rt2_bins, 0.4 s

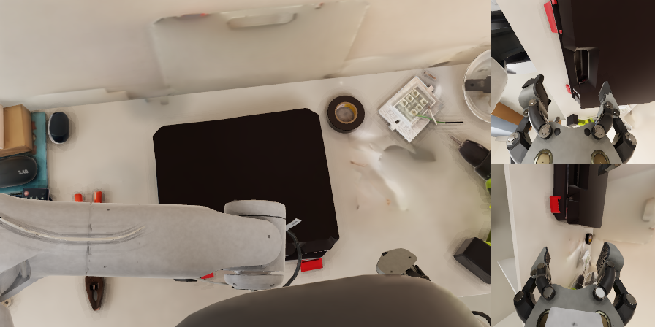R 205 -206 117, 68 52 -52, 57 7 82, 93. L 267 -1 100, 4 -1 -100, 99 -12 4, 95. Camera 189 20 1020, 24 -3 -97, -11 -99 0

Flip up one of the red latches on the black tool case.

0 143 157 105 120 151 127 57 132 134 138 130 119 70 54
